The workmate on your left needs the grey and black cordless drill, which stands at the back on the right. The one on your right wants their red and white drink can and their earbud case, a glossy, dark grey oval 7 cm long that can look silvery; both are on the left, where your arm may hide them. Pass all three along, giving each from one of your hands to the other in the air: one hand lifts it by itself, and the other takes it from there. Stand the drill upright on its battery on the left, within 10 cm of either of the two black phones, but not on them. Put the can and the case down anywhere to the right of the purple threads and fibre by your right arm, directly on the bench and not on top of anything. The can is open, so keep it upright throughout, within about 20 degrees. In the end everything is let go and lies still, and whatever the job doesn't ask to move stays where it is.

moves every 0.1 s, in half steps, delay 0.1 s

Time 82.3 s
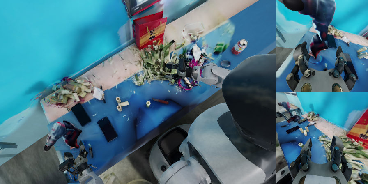C572 R537728360403519517518502598065e672718319 L406754255445516582578474557091e508710181

hold
hold
hold
hold
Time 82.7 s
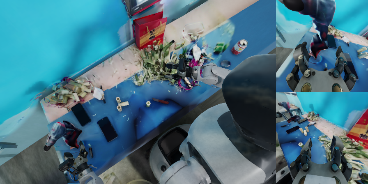C572 R537728360403519517518502598065e672718319 L405753255445516582578474557091e508710181

hold
hold
hold
hold
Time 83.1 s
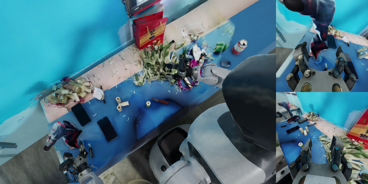C572 R537728360403519517518502598065e672718319 L405753255445516582578474557091e508710181

hold
hold
hold
hold
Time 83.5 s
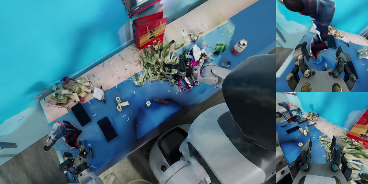C572 R537728360403519517518502598065e672718319 L405753255445516582578474557091e508710181

done
